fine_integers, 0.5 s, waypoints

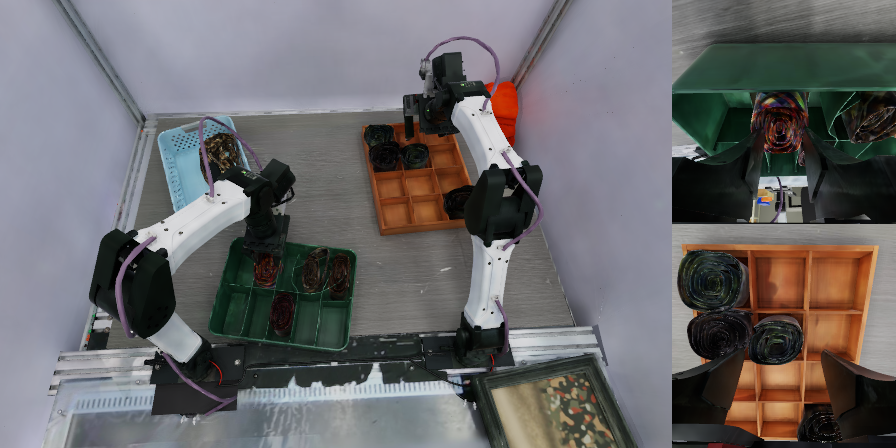R 541 -264 135, 55 5 -83, 8 -100 0, 85. L 213 145 93, -2 -2 -100, -16 -99 3, 39. Camera -104 8 873, 46 -3 -89, -5 -100 1
54084,-26402,13524,-29794,-1131,-9055,8527,21287,14525,9315,31080,-2493,-343,3910

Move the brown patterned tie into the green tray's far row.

54085,-26404,13529,-29813,-1122,-9062,8628,21150,14786,8379,31372,-2522,-288,5416
